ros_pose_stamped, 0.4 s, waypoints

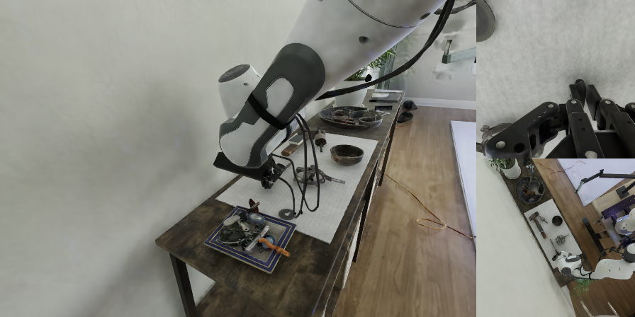R 654 -106 26, -3 -35 -94, 100 -8 0, 14. Camera 384 427 408, 50 -74 -45, -84 -53 -7
pose: {position: {x: 0.6541, y: -0.1057, z: 0.0255}, orientation: {x: 0.722, y: 0.669, z: -0.131, w: 0.119}}
gripper: {position: 0.0144}

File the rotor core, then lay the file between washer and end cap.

pose: {position: {x: 0.6324, y: -0.1552, z: 0.0946}, orientation: {x: 0.701, y: 0.689, z: -0.133, w: 0.127}}
gripper: {position: 0.0004}
